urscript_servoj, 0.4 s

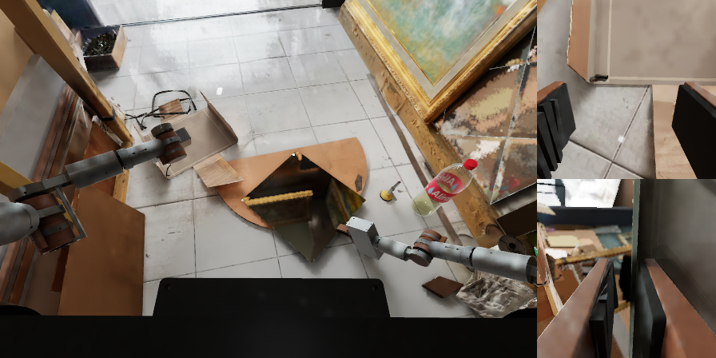R joints -78 57 25 -59 37 -12 93, 504 -270 29, 54 57 -62, -42 -46 -78, 11. L joints -118 -75 142 -68 -1 77 -95, 741 374 203, 41 29 -86, 59 -80 1, 52. Torso joints 20. Base. Camera 154 -2 959, 53 1 -85, 1 -100 -1
servoj([-1.3546, 0.9987, 0.4367, -1.0239, 0.6507, -0.2113, 1.6288]) # right
rq_move(216) # right
servoj([-2.0643, -1.3170, 2.4745, -1.1923, -0.0247, 1.3390, -1.6521]) # left
rq_move(71) # left
set_torso([0.020])
set_base([0.000, 0.000, 0.0000])

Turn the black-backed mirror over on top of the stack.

servoj([-1.3404, 1.0022, 0.4194, -1.0146, 0.6488, -0.1996, 1.6445]) # right
rq_move(167) # right
rq_move(70) # left
